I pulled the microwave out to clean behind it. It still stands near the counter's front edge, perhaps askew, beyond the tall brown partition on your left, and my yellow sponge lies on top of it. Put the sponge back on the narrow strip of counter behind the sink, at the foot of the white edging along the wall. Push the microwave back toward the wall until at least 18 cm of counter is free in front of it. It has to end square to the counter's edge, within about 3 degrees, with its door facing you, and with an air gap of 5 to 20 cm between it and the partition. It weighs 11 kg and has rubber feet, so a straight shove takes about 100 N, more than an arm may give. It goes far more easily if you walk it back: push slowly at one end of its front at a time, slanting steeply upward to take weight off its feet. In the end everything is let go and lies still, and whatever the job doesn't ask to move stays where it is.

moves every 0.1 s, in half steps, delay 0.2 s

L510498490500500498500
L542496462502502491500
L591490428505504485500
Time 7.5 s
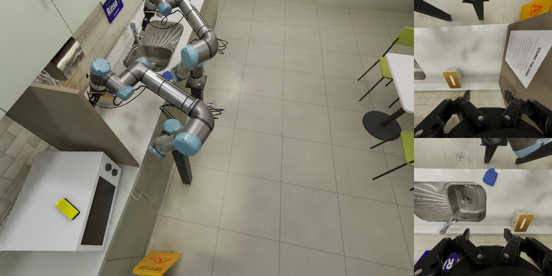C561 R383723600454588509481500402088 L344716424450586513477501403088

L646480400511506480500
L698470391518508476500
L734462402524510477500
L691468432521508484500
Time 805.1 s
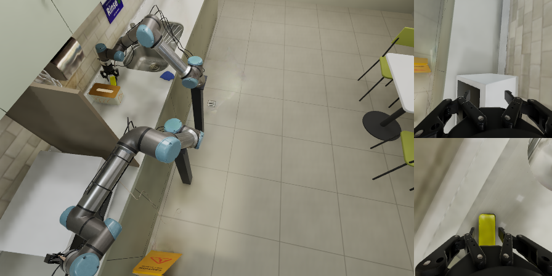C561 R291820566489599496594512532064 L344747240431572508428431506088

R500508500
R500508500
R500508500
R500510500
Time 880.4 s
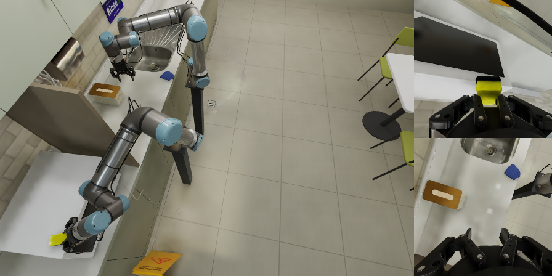C561 R362749493500600500599500512079 L335749257424563485521501402034

L487496508
L489496508
L489496508
L491494506
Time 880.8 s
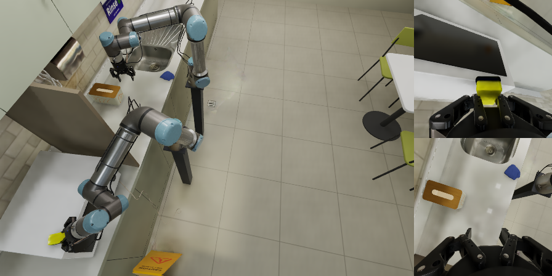C561 R362749493500600500599500512079 L333750258424563485521501402034

L491494506
L491494506
L491496506
L491496506
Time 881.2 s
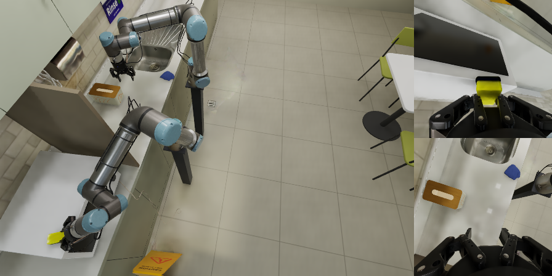C561 R362749493500600500599500512079 L332750258424563485521501402034

L493496505
L493496505
L493496505
L493496505
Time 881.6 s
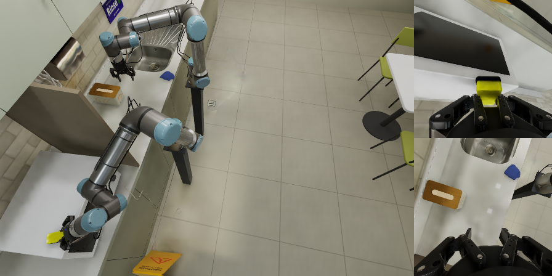C561 R362749493500600500599500512079 L331750259424563484521501402034

L491494506
L493494505
L493494505
L496494503
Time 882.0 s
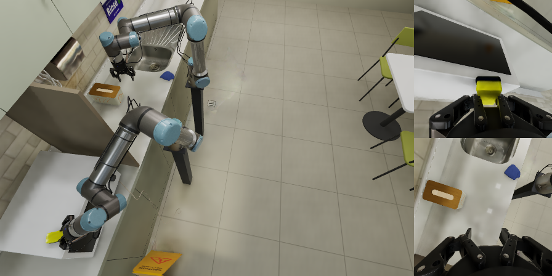C561 R362749493500600500599500512079 L330750259424563485521501402034

L496496503
L498496502
L498496502
L498496502
L500496500
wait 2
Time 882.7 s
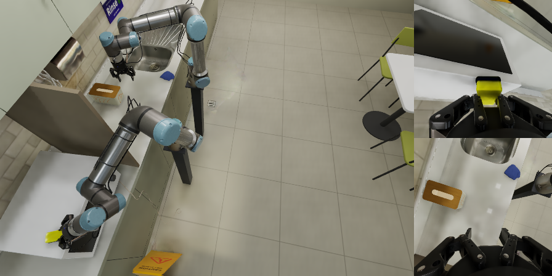C561 R362749493500600500599500512079 L329749260423562484520501402034

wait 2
L500502500
L500504500
L500506500
L500506500
L500510500
L500510500
L500512500
L500514500
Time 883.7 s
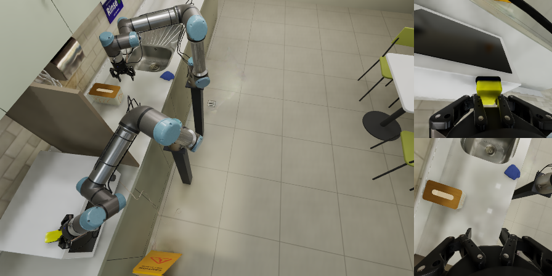C561 R362749493500600500599500512079 L329749260423562484520500402034

L500514500
L500512500
L500510500
L500510500
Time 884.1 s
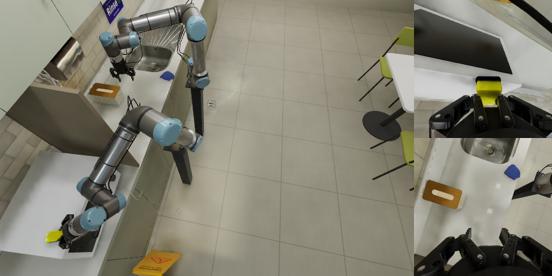C561 R362749493500600500599500512079 L329750260423562484520500402034

L500508500
L500506500
hold
hold
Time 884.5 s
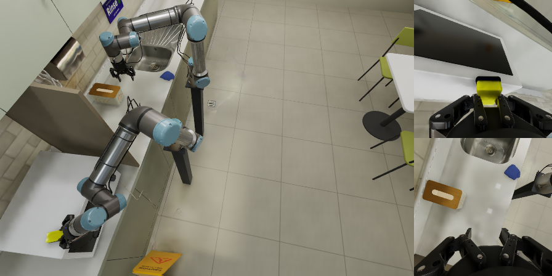C561 R362749493500600500599500512079 L329751260423562484520500402034

hold
hold
L500500500500500500533
L500500500500500500533
L500500500500500500533
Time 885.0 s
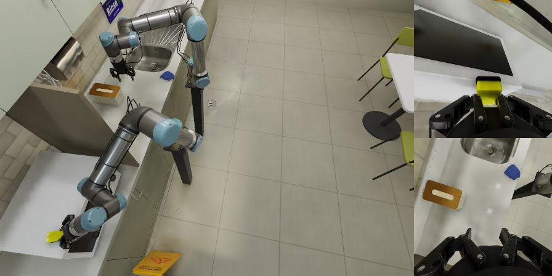C561 R362749493500600500599500512079 L329751260423562484520500402034

L500500500500500500533
L500498500500500500527
L500498500500500500511
hold
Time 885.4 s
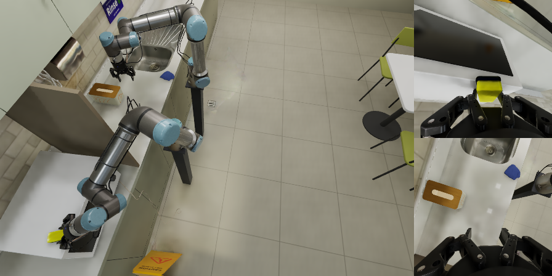C561 R362749493500600500599500512079 L329751260423562484520500402061

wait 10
L502498502498500502509
L504498501497500507509
L506498501498500509509
L509500502498500511509
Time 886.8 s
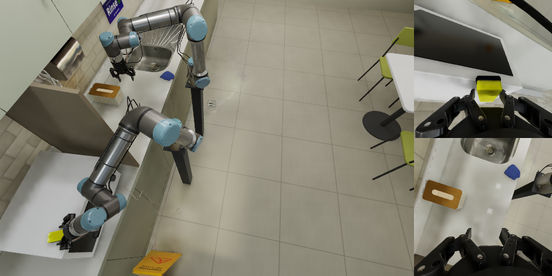C561 R362749493500600500599500512079 L329751260423562484520500402066

L509500502498500513500
L509502502498500513500
L507504503500500510500
L507506503500500510500
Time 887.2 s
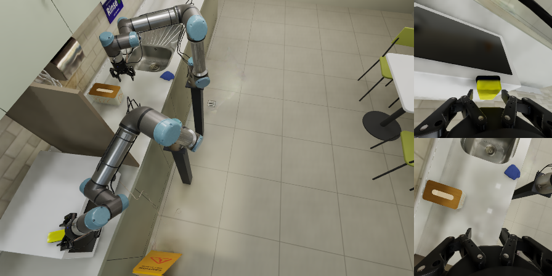C561 R362749493500600500599500512079 L330750260421559483520500402075

L507506503498500511500
L507506503498500513500
L507506503499500514500
L507504503499500514500
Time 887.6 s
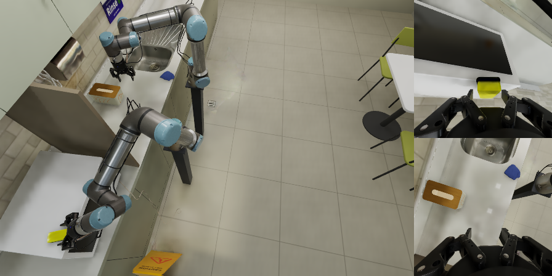C561 R362749493500600500599500512079 L331749260418554483520500402075

L504504501498500521500
L504506501495500527500
L502506500494500534500
L500506500492500536500
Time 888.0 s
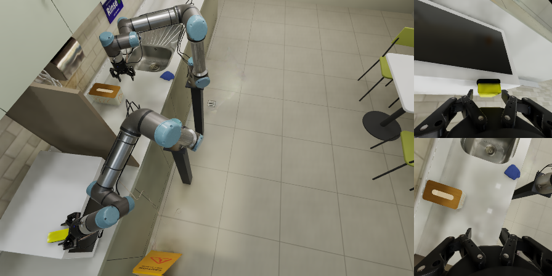C561 R362749493500600500599500512079 L332749260414548482520500402075

L500506502493500538500
L500506502493500540500
L500506502495500538500
L502506502494500536500
